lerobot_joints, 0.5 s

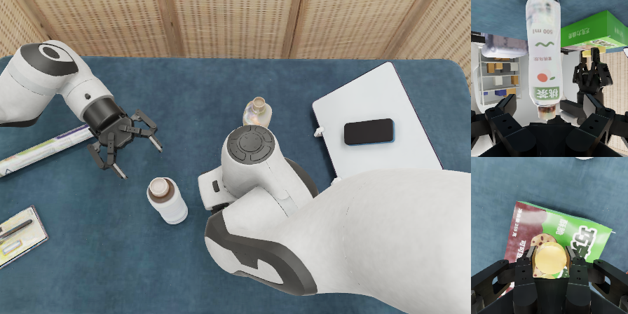R joints -8 7 39 -151 -10 155 -115, 352 -17 83, -2 -1 -100, 94 35 -2, 36. L joints 44 45 -32 -104 -20 76 -76, 408 210 164, -68 -71 -18, 72 -69 4, 85. Camera 147 -8 863, 38 3 -92, 8 -100 1
{"right_j1.pos": -7.6, "right_j2.pos": 6.8, "right_j3.pos": 39.5, "right_j4.pos": -151.3, "right_j5.pos": -9.8, "right_j6.pos": 154.9, "right_j7.pos": -115.1, "right_grip.pos": 43, "left_j1.pos": 44.2, "left_j2.pos": 45.0, "left_j3.pos": -32.5, "left_j4.pos": -103.9, "left_j5.pos": -20.5, "left_j6.pos": 75.6, "left_j7.pos": -76.4, "left_grip.pos": 100}

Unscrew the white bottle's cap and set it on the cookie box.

{"right_j1.pos": -6.5, "right_j2.pos": 8.5, "right_j3.pos": 38.4, "right_j4.pos": -151.1, "right_j5.pos": -13.4, "right_j6.pos": 157.0, "right_j7.pos": -111.8, "right_grip.pos": 74, "left_j1.pos": 42.9, "left_j2.pos": 47.3, "left_j3.pos": -31.3, "left_j4.pos": -101.2, "left_j5.pos": -18.3, "left_j6.pos": 74.4, "left_j7.pos": -78.1, "left_grip.pos": 100}
